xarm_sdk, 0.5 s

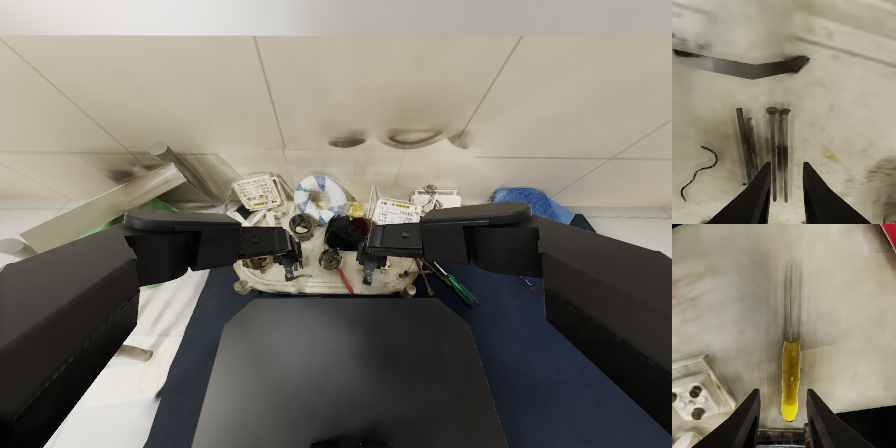R 458 -99 47, 0 -1 -100, 25 97 0, 29. L 474 202 33, 1 1 -100, -22 98 1, 21. Base. Camera 219 23 749, 51 1 -86, 0 -100 0
right.set_servo_cartesian([457.8, -98.8, 46.5, -179.7, 0.1, 165.5])
right.set_gripper_position(248)
left.set_servo_cartesian([474.1, 201.5, 32.9, 179.6, 0.6, -167.5])
left.set_gripper_position(175)
base.move(0.0, 0.0, 0.0)

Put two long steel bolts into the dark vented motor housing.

right.set_servo_cartesian([457.6, -96.9, 46.7, -179.8, 0.0, 165.6])
right.set_gripper_position(254)
left.set_servo_cartesian([472.2, 198.9, 31.8, 179.6, 0.4, -167.8])
left.set_gripper_position(180)
base.move(-0.2, -0.2, 0.0)
